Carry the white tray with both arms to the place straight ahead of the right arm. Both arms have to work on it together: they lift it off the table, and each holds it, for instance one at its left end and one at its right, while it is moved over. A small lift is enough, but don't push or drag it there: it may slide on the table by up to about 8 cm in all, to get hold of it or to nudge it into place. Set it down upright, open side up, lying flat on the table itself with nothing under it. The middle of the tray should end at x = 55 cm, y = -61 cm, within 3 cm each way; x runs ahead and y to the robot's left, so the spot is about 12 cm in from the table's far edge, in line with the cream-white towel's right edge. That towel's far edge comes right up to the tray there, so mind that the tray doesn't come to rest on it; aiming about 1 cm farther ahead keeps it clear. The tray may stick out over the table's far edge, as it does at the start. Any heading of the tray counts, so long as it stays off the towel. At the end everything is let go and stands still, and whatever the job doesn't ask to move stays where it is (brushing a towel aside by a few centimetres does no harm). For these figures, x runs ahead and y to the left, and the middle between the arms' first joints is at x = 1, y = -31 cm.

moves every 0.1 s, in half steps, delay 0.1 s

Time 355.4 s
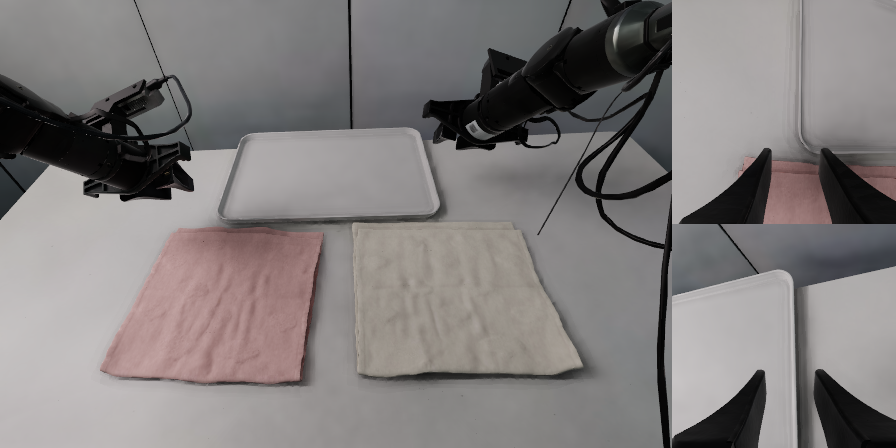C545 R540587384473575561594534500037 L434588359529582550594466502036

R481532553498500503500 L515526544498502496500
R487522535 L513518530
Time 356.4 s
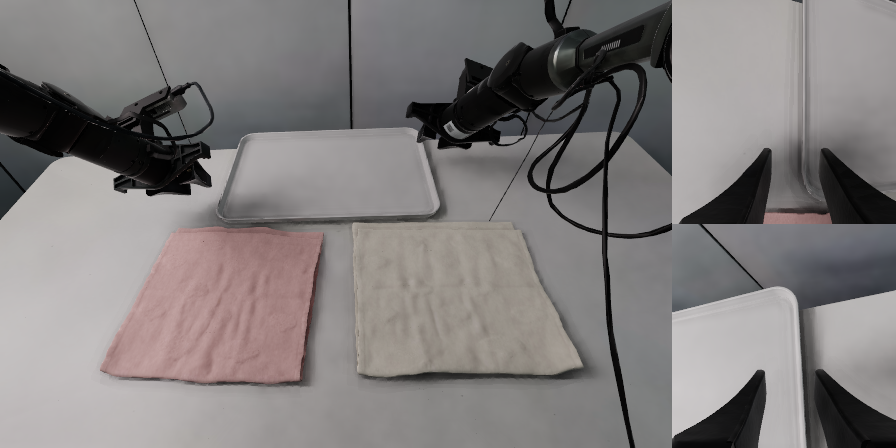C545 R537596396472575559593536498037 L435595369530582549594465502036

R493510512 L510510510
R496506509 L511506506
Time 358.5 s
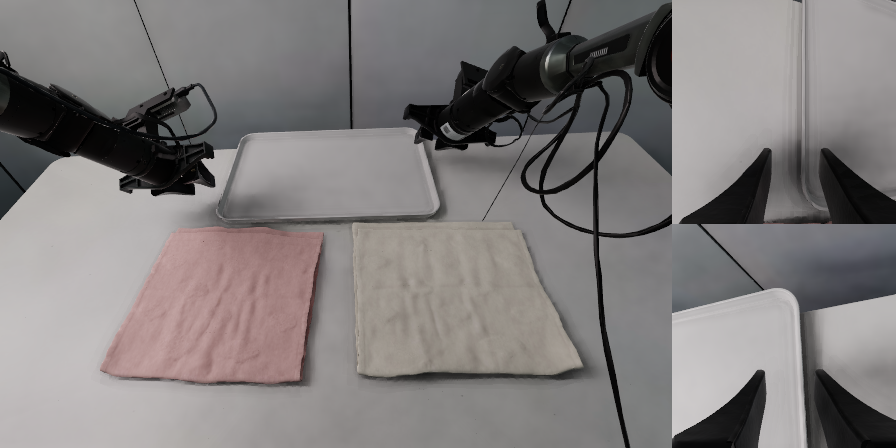C545 R536597398472576559593536498037 L436596370531581549593464501036

L504500501
L503500500
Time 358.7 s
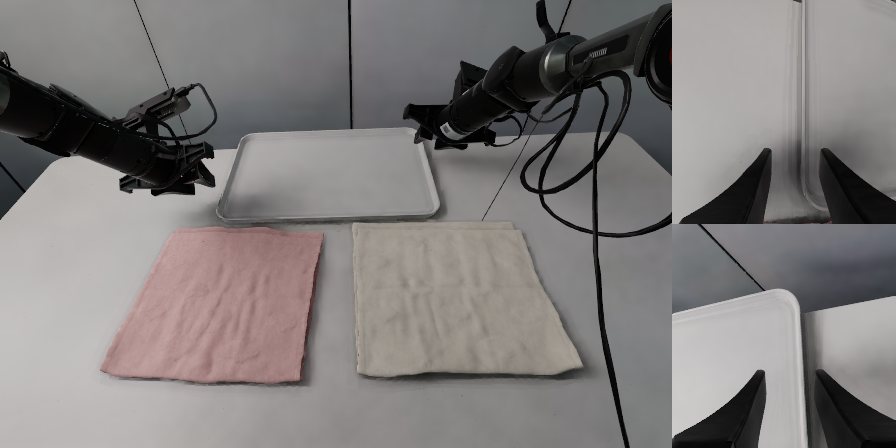C545 R536597398472576559593536499037 L436596371531581549593464501036

hold
L504502498
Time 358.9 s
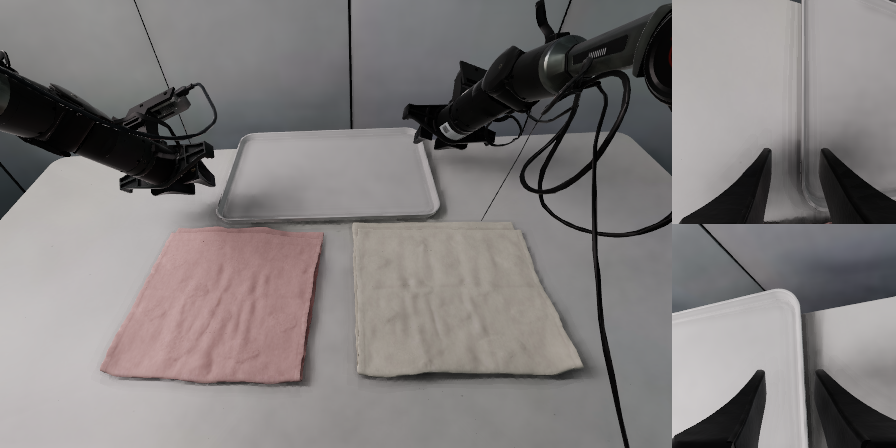C545 R536597398472576559593536499037 L436596371531581549593463501036

L504500498
R506512505 L515512504
R513524510500502500500 L527526510
R508534513 L529536514
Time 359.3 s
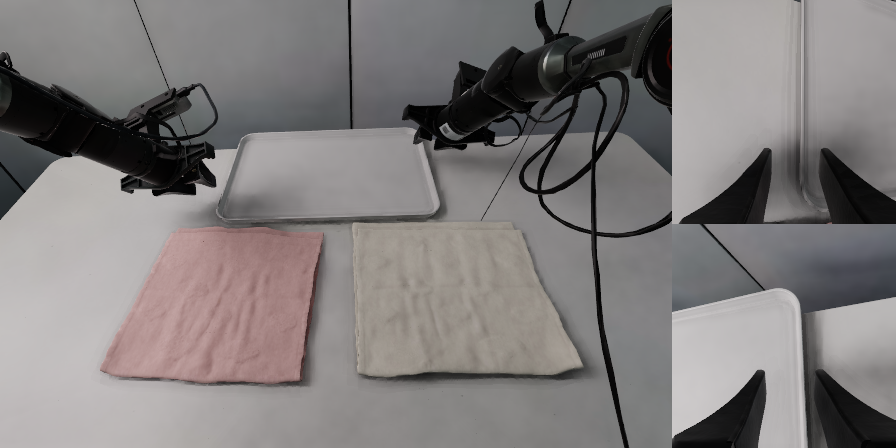C545 R536598398472576559594535500037 L437597371532582548593463501036

R502534517 L525538516
R500522517 L512528517
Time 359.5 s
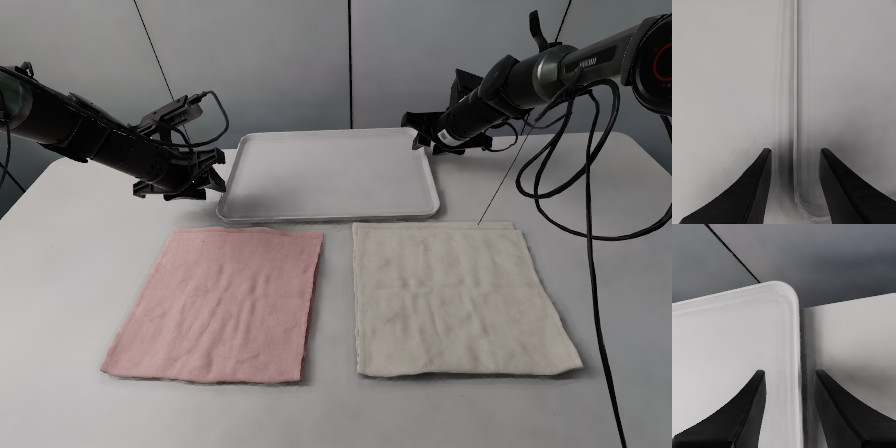C545 R535603398471577557594535500037 L441601371533582547593462501036

R501514518503506502500 L508524516
R501510518503506502500 L506520512
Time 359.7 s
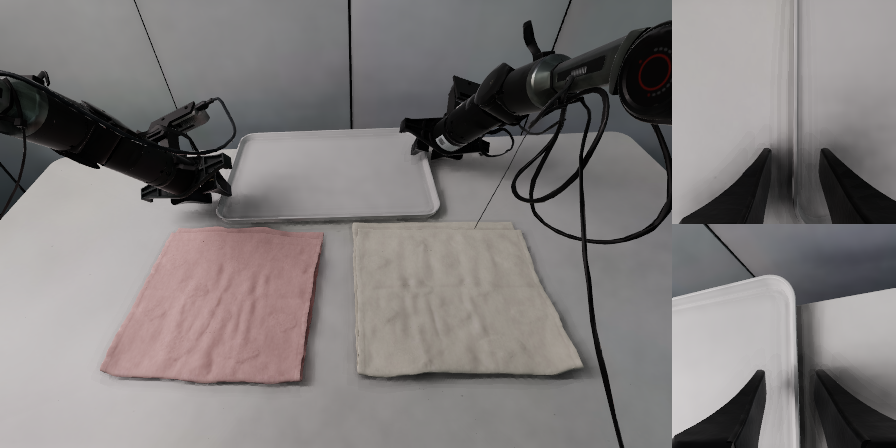C545 R535604399471577557594535500037 L441603372533582547593462501036

R500510517503506502500 L506518512
R499506514503504502500 L506512509
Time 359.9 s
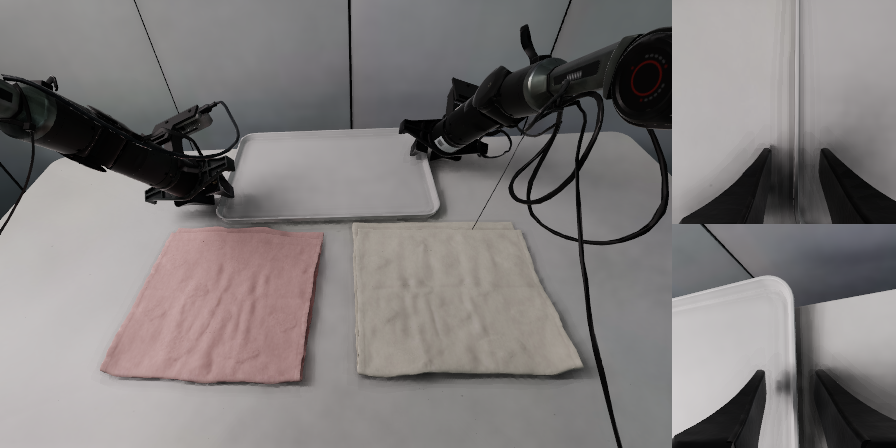C545 R535605400472577558594535499037 L442605373533582547593462501036

R501510508503504502490 L502512507502500501490
R502512504502504501490 L500518503499500502490
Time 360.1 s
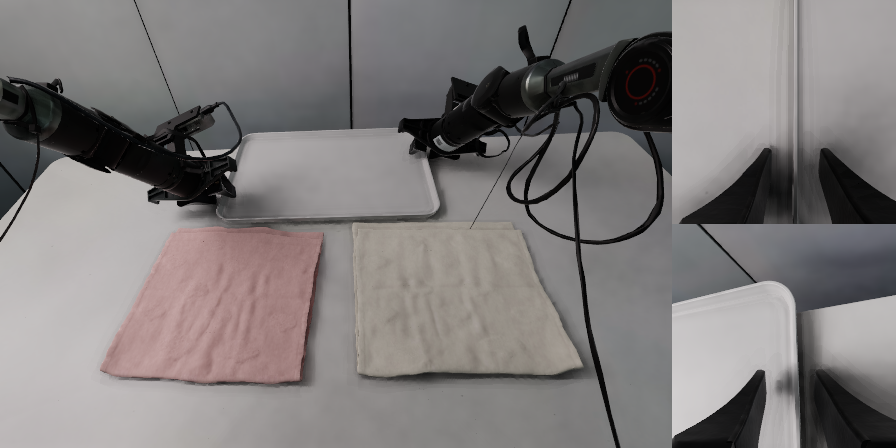C545 R535605401471576558594535500034 L442605374533581548593462501034

R503514502502504501495 L499520502499500502495
R503516502502504501485 L498522499499500502486
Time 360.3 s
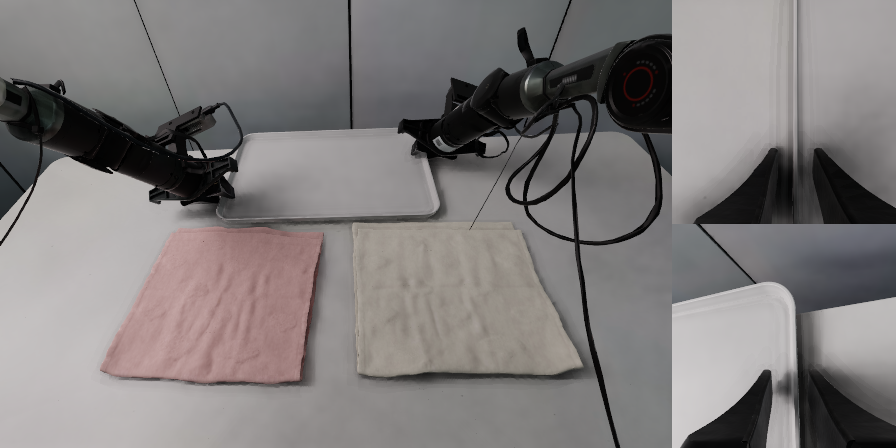C545 R535606401472576559594535500027 L442605374533581548593462500027

R502518501499504502485 L498524496499500502486
R503516500499504502480 L498522496499498502481
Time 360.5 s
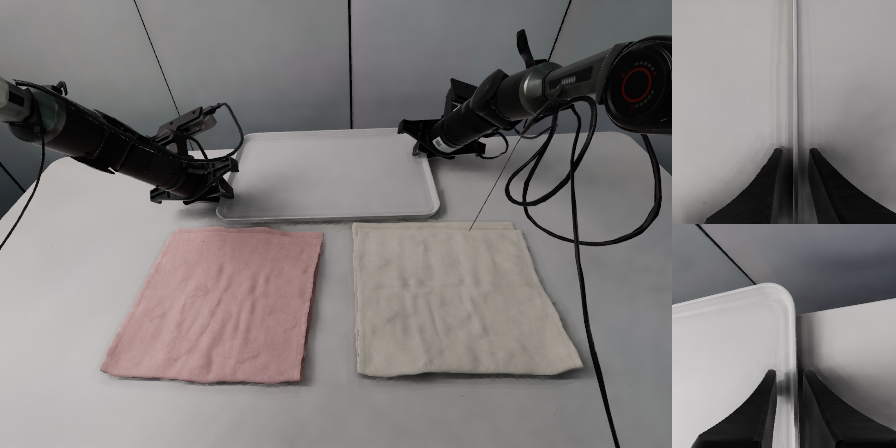C545 R535606402472576559594535500017 L443606375533581549593462500017

R501512498499504502487 L498520493497498500487
R502512497499504502492 L496518492
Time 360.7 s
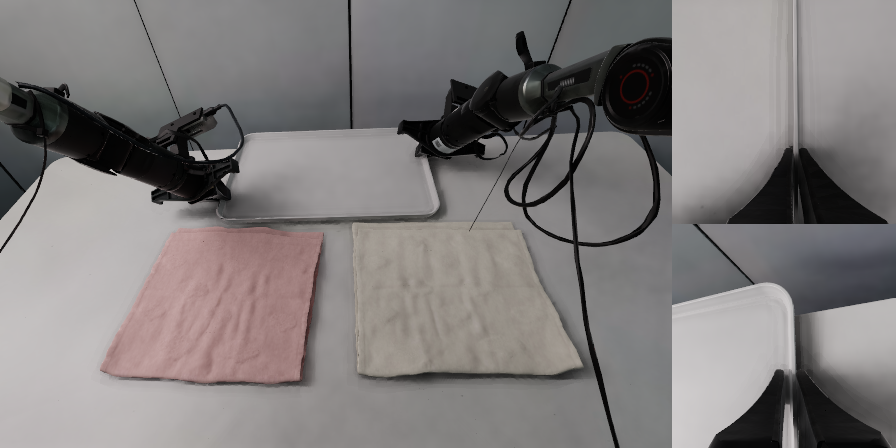C545 R535606402472575559594535500009 L443606375534580549592462500004

R502512497499502502492 L496518492
R502512497499502502492 L496518492
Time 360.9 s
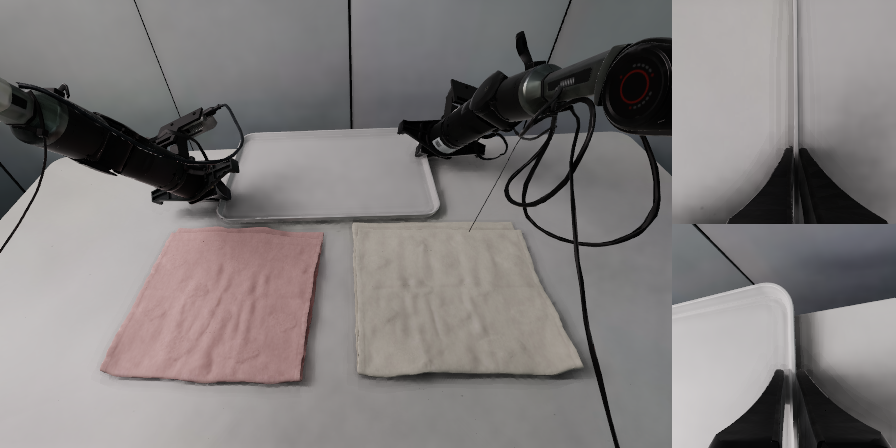C545 R535606402472575559594535499009 L443606375534580549592462500004

R502512497 L497518490
R502512497 L497518490
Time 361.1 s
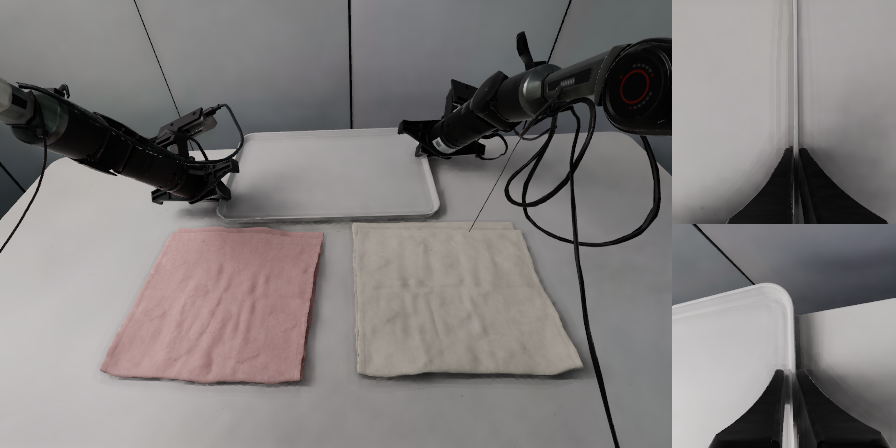C545 R535606402471575559593536499009 L443606375534580549592462500004

R502510497 L497518490
R502512497 L496518492
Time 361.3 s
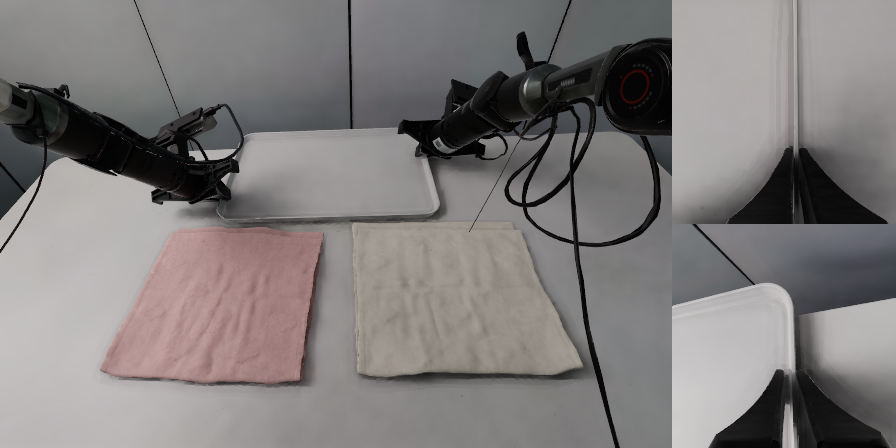C545 R535606402471575559593536499009 L443606375534580549592462500004

R502512497 L496518492
R502512497 L497518490
R502510497 L497518490
R502512497 L497518490
R502512497 L497518490
R502510497 L497518490
R502512497 L496516492
R502512497 L496516492
R502512497 L497516490
R502512497 L496516492
R502512497 L496518492
R502510497 L496516492
R502510497 L497516490
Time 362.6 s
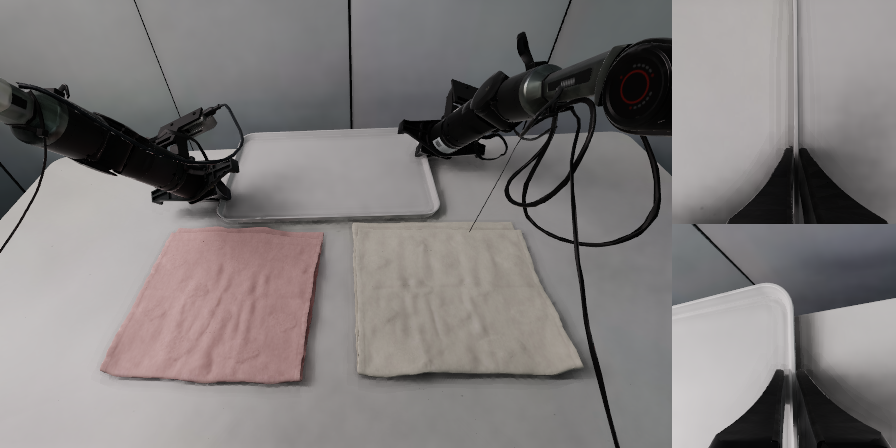C545 R535606402471575559593536499009 L443606375534580549592461500004

R502510497 L497516490
R502510497 L496516492
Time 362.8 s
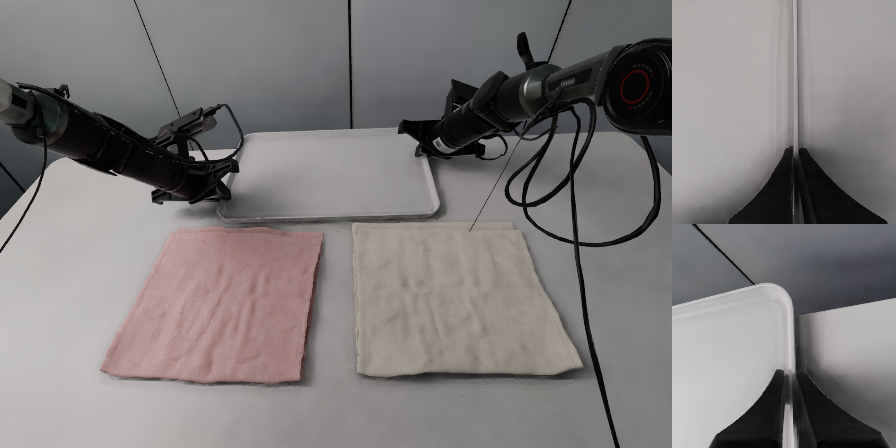C545 R535606402471575559593536499009 L443606375534580549592461500004

R502510497 L496516492
R502510497 L497518490
R502510497 L497516490
R502510497 L497516490
R502508497 L496516492
R502508497 L496516492
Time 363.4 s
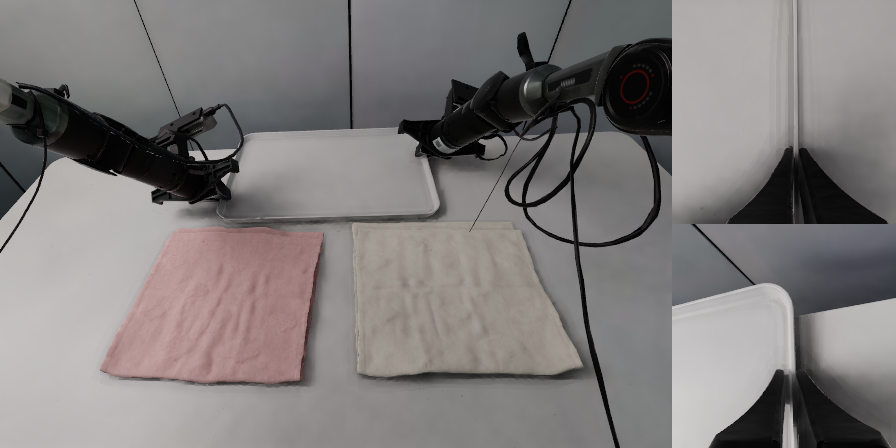C545 R535606402471575560593536499009 L443606375534580549592461500004

R501488498 L498494493
R501466498 L498472493
R500438497 L498442496499500502497
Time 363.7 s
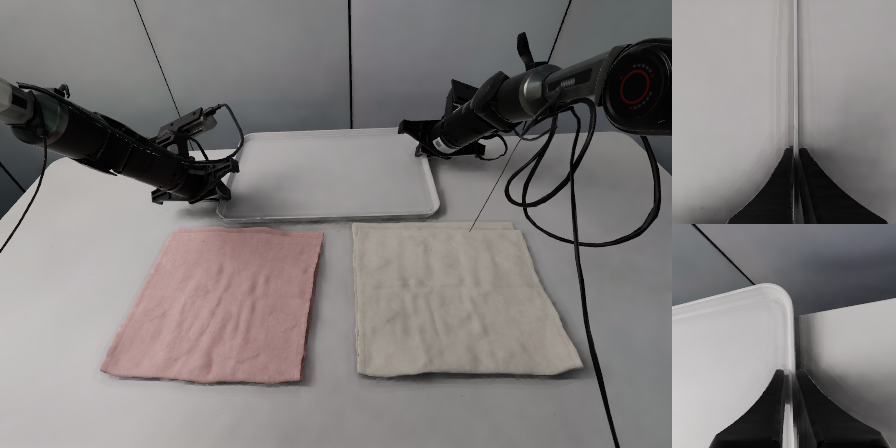C545 R535606402471575559593536499009 L443606375533581549592462500004

R500410500 L497412500
R501398506 L500402507506500499497
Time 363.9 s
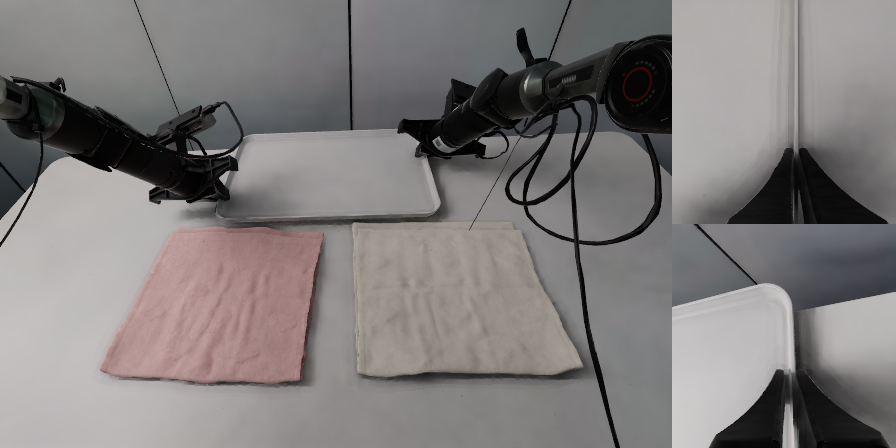C545 R535605400472578556593536497009 L443604373533583545592462502004

R502388514510500500492 L499398514510500500497
R500404520513500500492 L500418520513500500497
